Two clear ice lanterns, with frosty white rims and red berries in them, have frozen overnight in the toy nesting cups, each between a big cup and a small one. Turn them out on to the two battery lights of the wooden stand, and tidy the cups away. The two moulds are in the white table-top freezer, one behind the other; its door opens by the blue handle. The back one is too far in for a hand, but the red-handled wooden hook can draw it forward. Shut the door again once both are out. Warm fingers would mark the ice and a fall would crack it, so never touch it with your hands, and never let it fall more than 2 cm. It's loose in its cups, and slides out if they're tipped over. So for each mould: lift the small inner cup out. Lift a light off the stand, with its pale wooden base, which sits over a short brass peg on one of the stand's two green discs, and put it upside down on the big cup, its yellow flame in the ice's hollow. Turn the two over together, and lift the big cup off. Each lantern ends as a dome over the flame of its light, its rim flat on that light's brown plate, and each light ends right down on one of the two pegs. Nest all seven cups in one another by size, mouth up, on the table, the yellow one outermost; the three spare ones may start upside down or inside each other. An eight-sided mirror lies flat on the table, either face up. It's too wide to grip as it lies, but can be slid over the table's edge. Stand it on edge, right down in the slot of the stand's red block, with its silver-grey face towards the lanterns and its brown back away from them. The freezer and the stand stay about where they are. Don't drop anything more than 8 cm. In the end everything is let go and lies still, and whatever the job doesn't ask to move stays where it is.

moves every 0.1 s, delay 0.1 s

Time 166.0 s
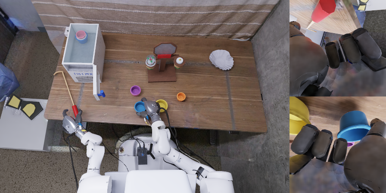C568 R495788344457589517463500407074e579757242 L388788339494570571400500493063e437749208

L497508496
L498507496
L498508496
L498508496
L498508496
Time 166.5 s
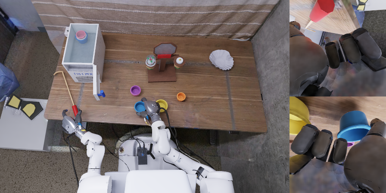C568 R495788344457589517463500407074e579757242 L387789339494570571400500492063e439750208

L499505497
L499504498
L500502499
L500501499
hold
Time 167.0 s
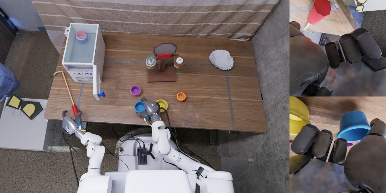C568 R495788344457589517463500407074e579757242 L387790338494571570400499492063e439750208

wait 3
R500505500
R500508499
R501511498500500499490
R500511497
R500509497
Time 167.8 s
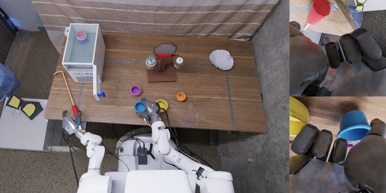C568 R495791344457589518463501407074e579757241 L387790338494571570400499492063e439750208

R500509497
R500510498
R500508499
R500505499500500499520
R500502499500500499520
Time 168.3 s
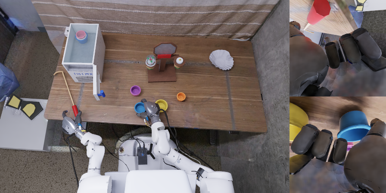C568 R495793344458589518463501407075e579757240 L387790338494571570400499492063e439750208

R499502498500500500511
R499502498
R499503498
R500502498
R500501498
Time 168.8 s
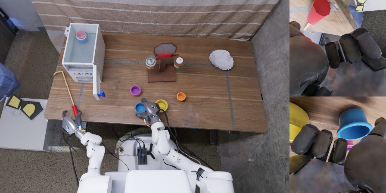C568 R495793344458589518463501407087e579757240 L387790338494571570400499492063e439750208

hold
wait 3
R501487500
R502474500
R499474517
R495483531500500500500
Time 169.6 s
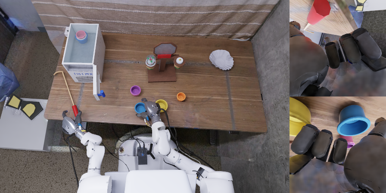C568 R495787346458589517464500407087e578756245 L387790338494571570400499492063e439750208

R497490532
R498492535500501499506
R498496536500500498506
R498495537
R500496525
